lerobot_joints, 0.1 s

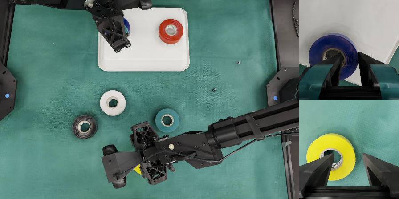R joints 19 29 5 -1 40 0, -161 4 27, -7 24 -97, 94 33 1, 40. L joints 24 14 18 0 42 0, 181 71 70, 11 -24 -96, -91 -41 0, 24. Camera -131 3 678, 19 -3 -98, 1 -100 3
{"right_j1.pos": 18.9, "right_j2.pos": 28.8, "right_j3.pos": 5.0, "right_j4.pos": -0.7, "right_j5.pos": 40.5, "right_j6.pos": -0.2, "right_grip.pos": 56, "left_j1.pos": 24.2, "left_j2.pos": 13.9, "left_j3.pos": 18.3, "left_j4.pos": 0.2, "left_j5.pos": 42.1, "left_j6.pos": 0.2, "left_grip.pos": 34}

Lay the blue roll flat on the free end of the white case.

{"right_j1.pos": 19.1, "right_j2.pos": 29.7, "right_j3.pos": 4.6, "right_j4.pos": -0.7, "right_j5.pos": 40.4, "right_j6.pos": -0.1, "right_grip.pos": 57, "left_j1.pos": 24.2, "left_j2.pos": 15.0, "left_j3.pos": 18.5, "left_j4.pos": 0.1, "left_j5.pos": 41.6, "left_j6.pos": 0.5, "left_grip.pos": 11}
